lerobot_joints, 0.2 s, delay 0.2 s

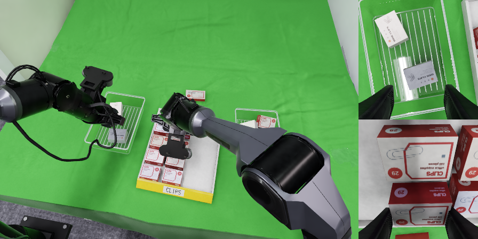R joints 49 128 -90 -23 45 -116, 366 5 54, 34 -3 -94, 5 100 -1, 51. L joints -15 90 -50 0 34 -4, 327 211 129, 34 -9 -94, -22 -97 1, 48. Camera 12 -38 689, 51 8 -85, 15 -99 0
{"right_j1.pos": 48.6, "right_j2.pos": 127.7, "right_j3.pos": -89.7, "right_j4.pos": -22.5, "right_j5.pos": 45.3, "right_j6.pos": -115.7, "right_grip.pos": 51, "left_j1.pos": -14.6, "left_j2.pos": 90.2, "left_j3.pos": -50.5, "left_j4.pos": -0.3, "left_j5.pos": 34.4, "left_j6.pos": -4.4, "left_grip.pos": 48}

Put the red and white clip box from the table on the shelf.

{"right_j1.pos": 48.5, "right_j2.pos": 129.1, "right_j3.pos": -88.9, "right_j4.pos": -22.9, "right_j5.pos": 43.5, "right_j6.pos": -114.2, "right_grip.pos": 40, "left_j1.pos": -14.6, "left_j2.pos": 90.2, "left_j3.pos": -50.5, "left_j4.pos": -0.3, "left_j5.pos": 34.4, "left_j6.pos": -4.4, "left_grip.pos": 49}
